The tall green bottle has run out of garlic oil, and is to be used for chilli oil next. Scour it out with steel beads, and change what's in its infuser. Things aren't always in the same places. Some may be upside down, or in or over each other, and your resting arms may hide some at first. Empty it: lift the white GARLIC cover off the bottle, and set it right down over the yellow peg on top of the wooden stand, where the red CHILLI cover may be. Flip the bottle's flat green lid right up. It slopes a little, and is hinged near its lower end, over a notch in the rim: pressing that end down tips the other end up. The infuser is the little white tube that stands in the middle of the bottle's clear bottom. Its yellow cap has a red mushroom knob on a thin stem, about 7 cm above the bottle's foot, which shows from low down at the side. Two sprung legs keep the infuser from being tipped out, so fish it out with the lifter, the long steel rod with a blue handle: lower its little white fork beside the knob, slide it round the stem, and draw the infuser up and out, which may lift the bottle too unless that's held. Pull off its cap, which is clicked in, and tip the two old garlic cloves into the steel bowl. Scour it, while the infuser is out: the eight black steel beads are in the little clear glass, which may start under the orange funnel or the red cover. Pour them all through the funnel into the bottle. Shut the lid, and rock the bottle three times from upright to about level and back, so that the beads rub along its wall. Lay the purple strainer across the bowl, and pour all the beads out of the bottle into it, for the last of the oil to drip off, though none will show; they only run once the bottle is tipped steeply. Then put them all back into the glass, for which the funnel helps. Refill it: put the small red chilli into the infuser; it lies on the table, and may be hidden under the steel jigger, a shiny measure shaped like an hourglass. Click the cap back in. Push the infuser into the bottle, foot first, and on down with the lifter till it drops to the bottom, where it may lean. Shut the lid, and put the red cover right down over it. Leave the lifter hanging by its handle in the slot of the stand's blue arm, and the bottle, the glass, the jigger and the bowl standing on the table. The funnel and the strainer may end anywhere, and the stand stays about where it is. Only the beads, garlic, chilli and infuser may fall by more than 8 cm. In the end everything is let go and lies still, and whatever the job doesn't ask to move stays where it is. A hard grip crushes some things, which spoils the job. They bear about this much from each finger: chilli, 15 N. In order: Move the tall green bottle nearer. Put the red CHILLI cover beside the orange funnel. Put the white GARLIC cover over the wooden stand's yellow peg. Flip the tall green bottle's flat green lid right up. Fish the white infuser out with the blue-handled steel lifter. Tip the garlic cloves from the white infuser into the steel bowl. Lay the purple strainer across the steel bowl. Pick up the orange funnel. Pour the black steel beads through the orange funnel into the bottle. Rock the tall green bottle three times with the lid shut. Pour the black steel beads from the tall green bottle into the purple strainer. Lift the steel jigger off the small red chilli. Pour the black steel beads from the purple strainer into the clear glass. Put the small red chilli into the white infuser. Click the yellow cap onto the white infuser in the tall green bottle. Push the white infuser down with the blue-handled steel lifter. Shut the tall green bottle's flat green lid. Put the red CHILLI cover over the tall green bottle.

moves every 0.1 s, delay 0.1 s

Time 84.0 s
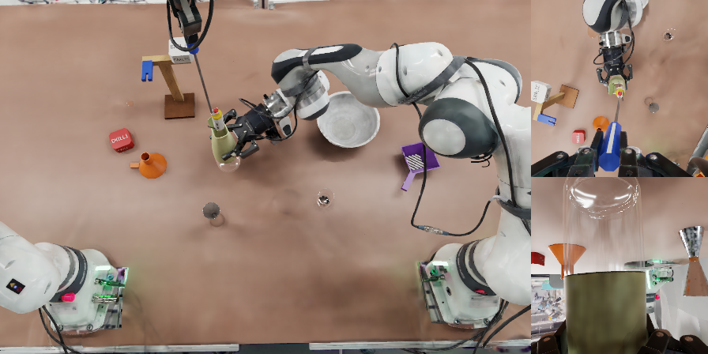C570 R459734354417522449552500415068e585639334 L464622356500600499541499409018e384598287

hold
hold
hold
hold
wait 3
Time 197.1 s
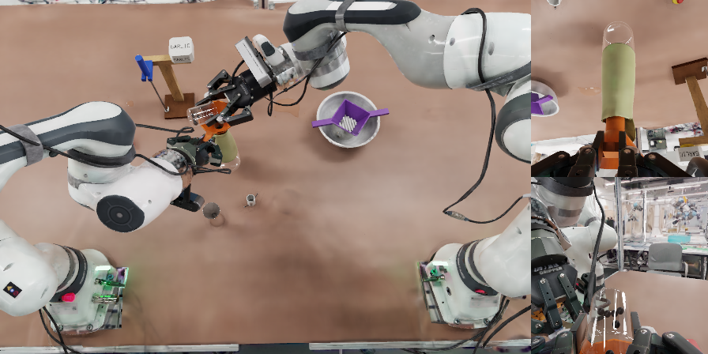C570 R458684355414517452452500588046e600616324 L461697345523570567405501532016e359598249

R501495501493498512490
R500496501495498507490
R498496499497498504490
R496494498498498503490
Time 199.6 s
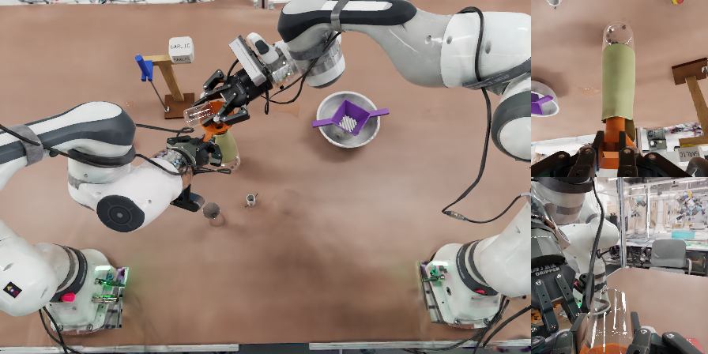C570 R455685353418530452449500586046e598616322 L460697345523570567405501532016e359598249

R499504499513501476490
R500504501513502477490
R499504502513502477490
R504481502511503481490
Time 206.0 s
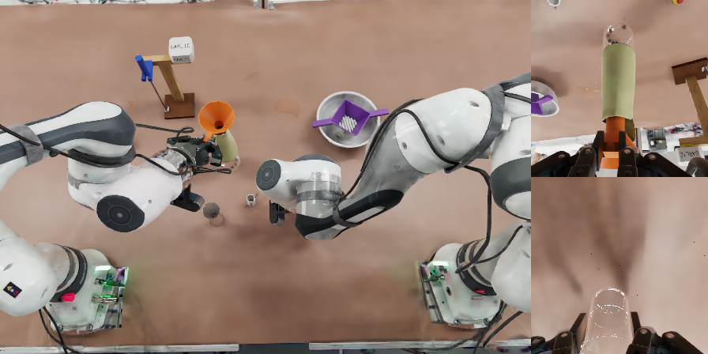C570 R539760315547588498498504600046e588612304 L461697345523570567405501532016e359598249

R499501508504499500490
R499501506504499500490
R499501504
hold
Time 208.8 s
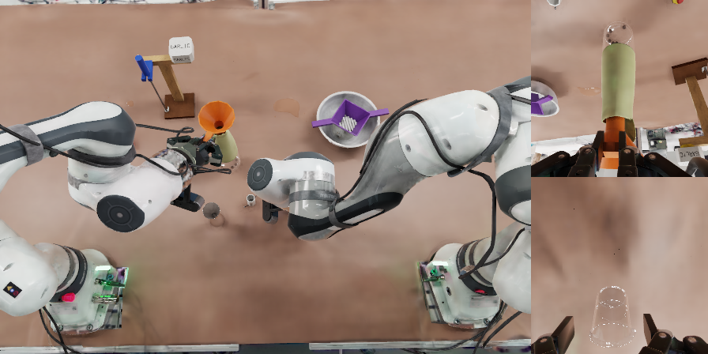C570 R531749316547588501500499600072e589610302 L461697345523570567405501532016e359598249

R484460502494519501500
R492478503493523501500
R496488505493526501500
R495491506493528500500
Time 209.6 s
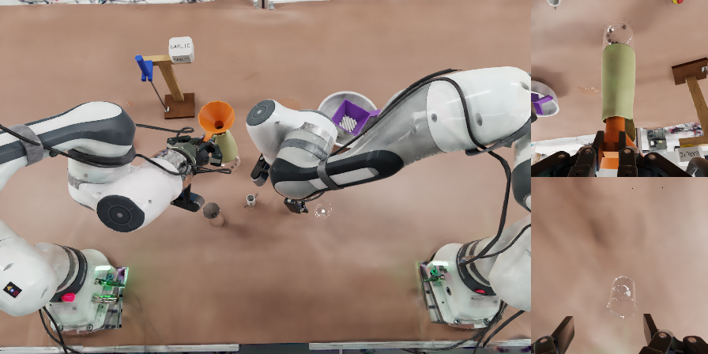C570 R526738320536588470545511588076e594608305 L461697345523570567405501532016e359598249

R483492510491528499500
R483493512490528498500
R482493513490528498500
R480492515489528498500
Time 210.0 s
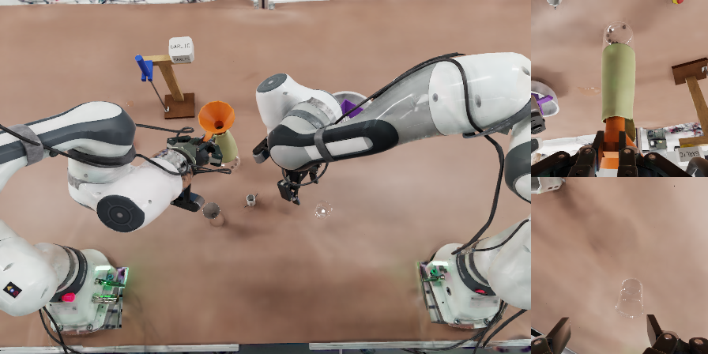C570 R523736323526586455568517572078e594610309 L461697345523570567405501532016e359598249

R479492516489528498500
R478491517488527498500
R478491518488527498500
R477492519488527499505
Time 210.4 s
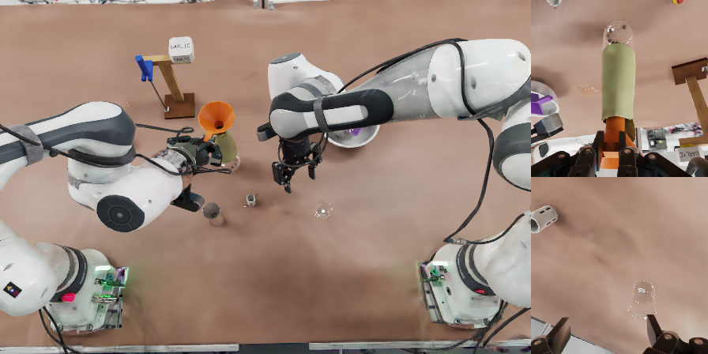C570 R518734329512581442585522549078e595612314 L461697345523570567405501532016e359598249

R476492521487527499500
R476492522486526499506
R475491523486526498500
R474491524485525498500
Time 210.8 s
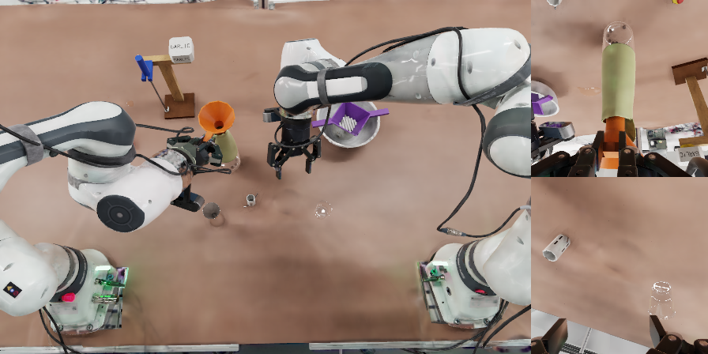C570 R513733335496574433594525522084e595616320 L461697345523570567405501532016e359598249

R473491525485525499500
R472491526484525499500
R472492527484525500500
R473492528484524500500
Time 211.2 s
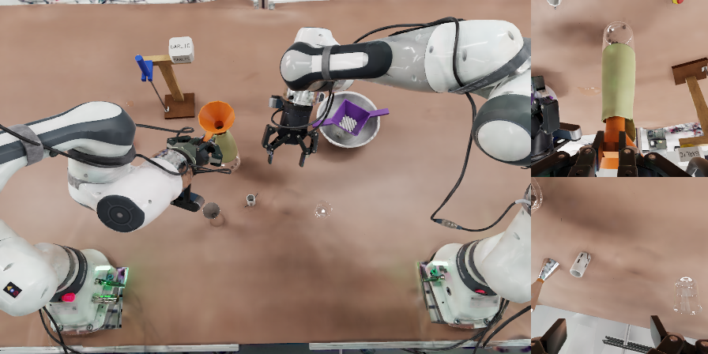C570 R507732342478565427597525494084e596620325 L461697345523570567405501532016e359598249

R473492528483524500500
R472492529483524500500
R471491530482524500500
R471492531482523501500
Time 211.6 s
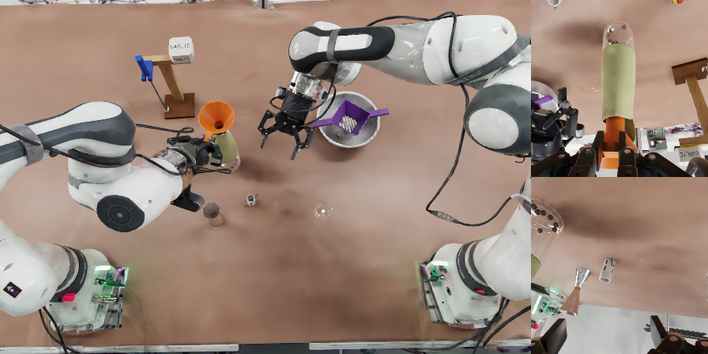C570 R500731350460554426592522466084e597624331 L461697345523570567405501532016e359598249

R471493533482523502500
R470493534482523502500
R470494534482523502500
R469494535482522503500
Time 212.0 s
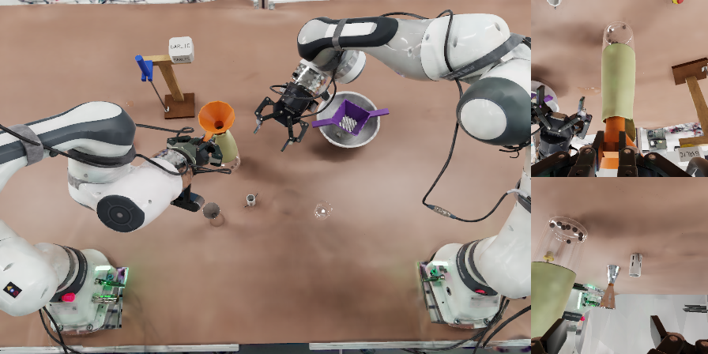C570 R493730358443542430581515443084e598629335 L461697345523570567405501532016e359598249

R469494535481522503500
R464495532481522504500
R462497529482521504500
R468498521486515503500
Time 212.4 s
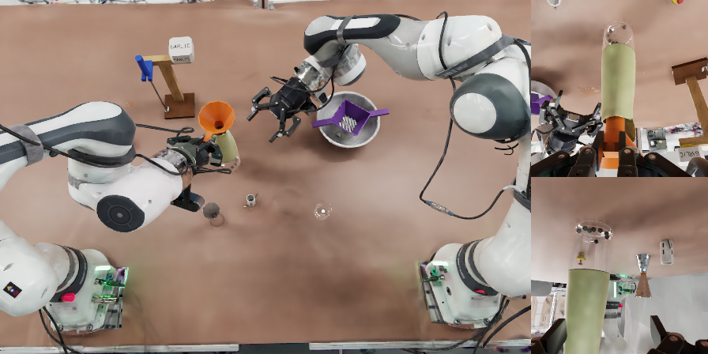C570 R485729367427529438566505425084e598634339 L461697345523570567405501532016e359598249

R471499509491509502500
R474498502494505502500
R475497498496504502500
R477497498497503502500
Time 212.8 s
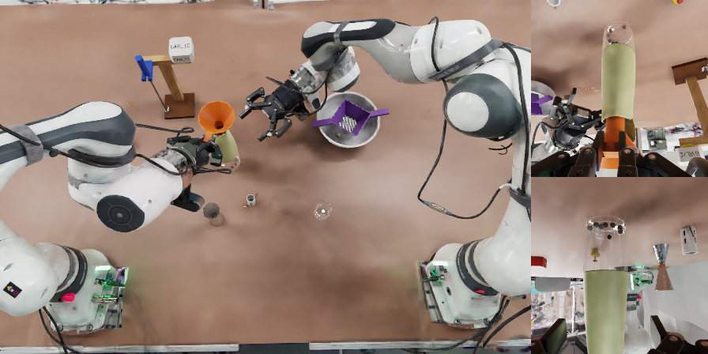C570 R480731367423524441561501421084e597637341 L461697345523570567405501532016e359598249

R479499498498502501500
R482499499
R482499500
R482499500498502501500
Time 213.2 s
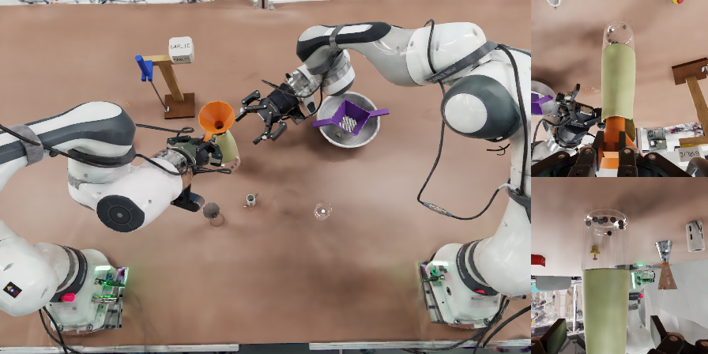C570 R477731365423524441561501420084e596638341 L461697345523570567405501532016e359598249

R482500500498502501500
R483500500498502501500
R485499502498502501500
R487498503
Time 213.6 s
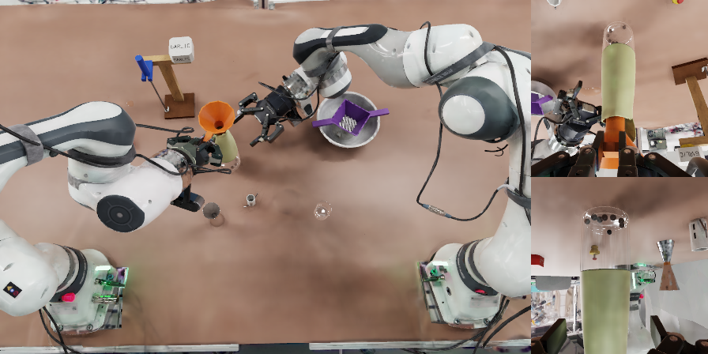C570 R475731364422524441560501420084e595639341 L461697345523570567405501532016e359598249

R489498504
R489497505
R489497505
R489497504
R491499503
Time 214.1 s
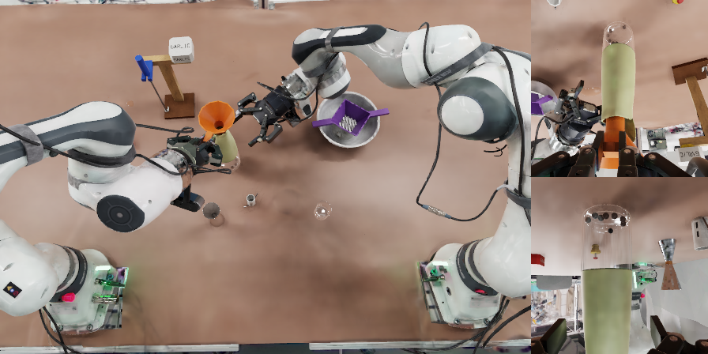C570 R473731364422523442560501420084e595639341 L461697345523570567405501532016e359598249

R494500502
R497500501
hold
hold
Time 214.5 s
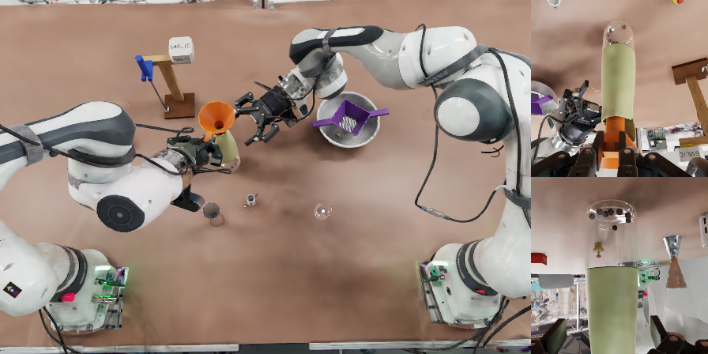C570 R472731365421522442559500419084e594640341 L461697345523570567405501532016e359598249

hold
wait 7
L500485500
L500470500
L499456500
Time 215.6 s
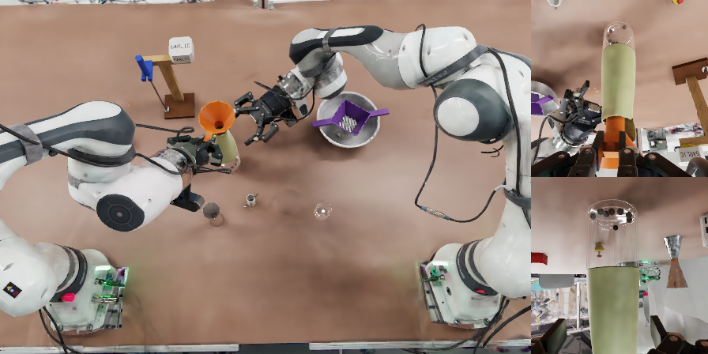C570 R471731365421522442559500419084e594640341 L461696345523571566405501532016e357598249

L497459499
L497453496
L497451494502500500490
L497446493
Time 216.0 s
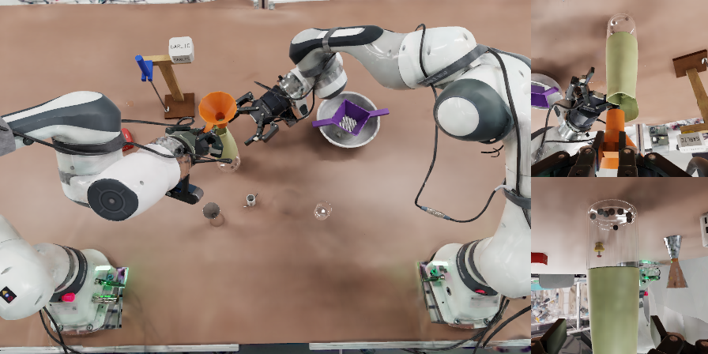C570 R471731365421522442559500419084e594640341 L463685346524572566406501533016e352599249

L496457494
L507467487502505500490
L519477480501510500490
L527481476500513500490
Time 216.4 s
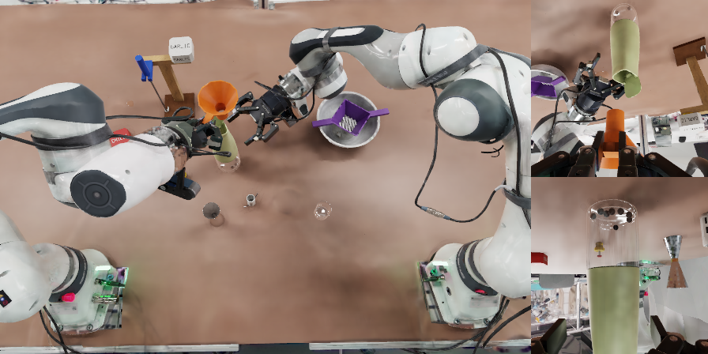C570 R472731365421522443559500419084e594640341 L465674344527571565407500538016e347600249

L534485473500513500490
L540490473500513500490
L544496472499513500490
L536500479499509500490
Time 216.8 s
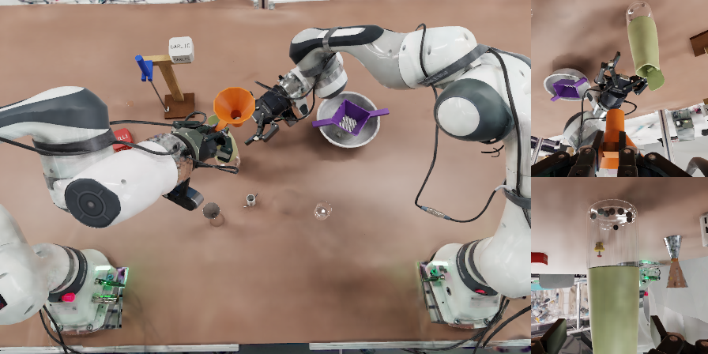C570 R472731365421522443559500419084e594640341 L475670337536570562413500550016e347599252

L537505479499509500490
L540507478499509500490
L544508475499510500490
L535506480500507501490
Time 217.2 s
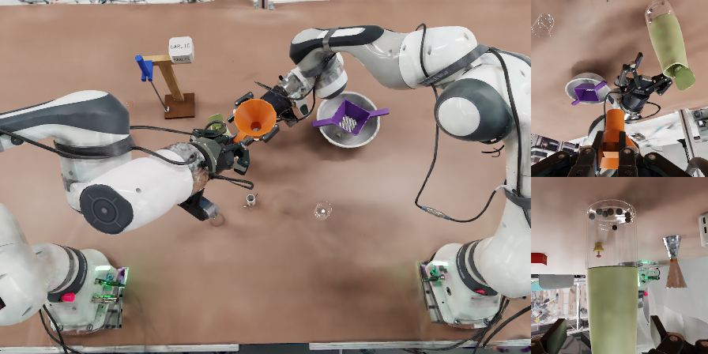C570 R472731365421522442559500419084e594640341 L485673331541571557418501558016e352597255

L536509480500508501490
L538512479501508500490
L542515477501509500490
L534512482501507499490
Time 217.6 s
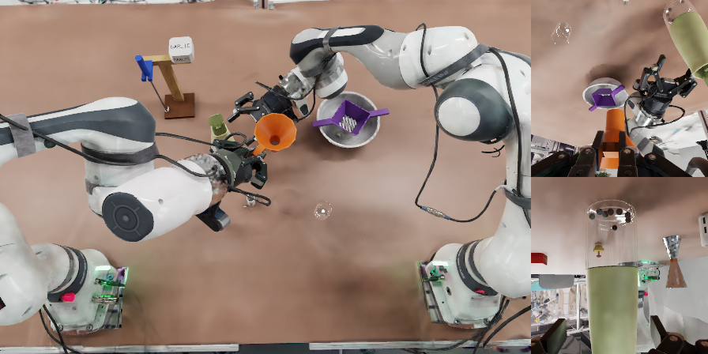C570 R472731365421522443559500419084e594640341 L494677325545572553424500565016e359596259

R498501498 L534516484501506499490
R496501497 L534519485501506498490
R495501495 L537523483501506498490
R494501496 L530518486500505498490
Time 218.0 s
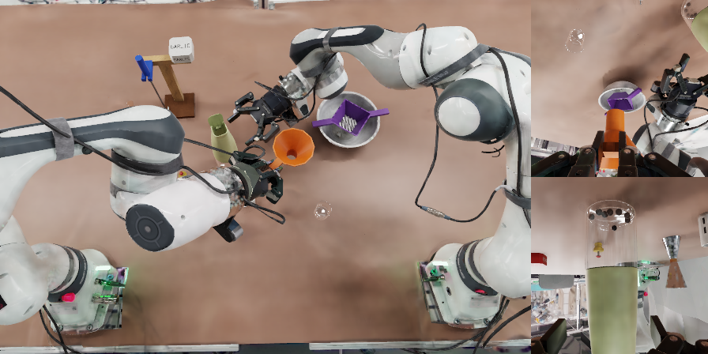C570 R472731364421522442559500419084e594640341 L503683320549572550429499571016e367595263

R493501495 L530521486500505498490
R491501494 L530524486500505498490
R490501493 L532529485500506498490
R491502494 L527523486499505498490
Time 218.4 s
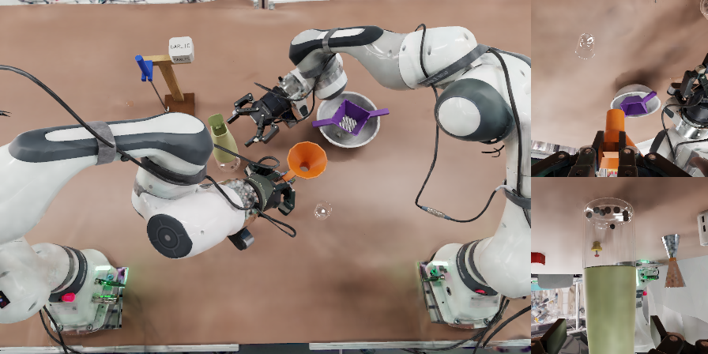C570 R471731363422522442559499420084e594640341 L510691317551572547434498575016e375595268

R489503494 L527527487498505498490
R487504494 L526530488499505497490
R485505494 L527534487499506497490
R487506495 L522527488498504497490
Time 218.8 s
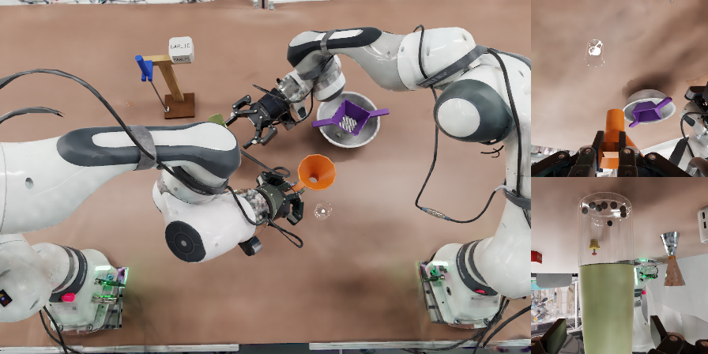C570 R470730361422521441560499420084e593640340 L515701314554571544438498579016e384596275

R486507495 L522529488498505498490
R486507495 L521531490499505497490
R484507495 L521536489499505497490
R486507496 L518528490498504497490
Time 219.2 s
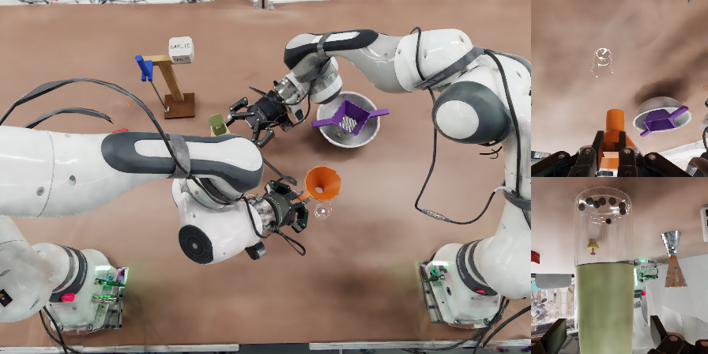C570 R468731359422522441560499420084e592640340 L519712312557572540443498582016e392599282

R485508495 L518530491498503498490
R484509496 L517528492499503497490
R484509496 L516527493500502497490
R484509496 L515523493500502497490
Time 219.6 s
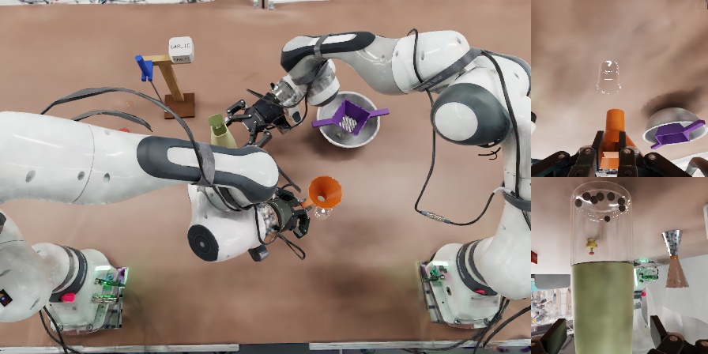C570 R466731358422522441560499420084e591640339 L521723311558573537447499585016e399603289

R484509497 L514518493500501497490
R484509497 L512513493500500496490
R484509498 L511509494501499496490
R484509499 L510505494501499496490
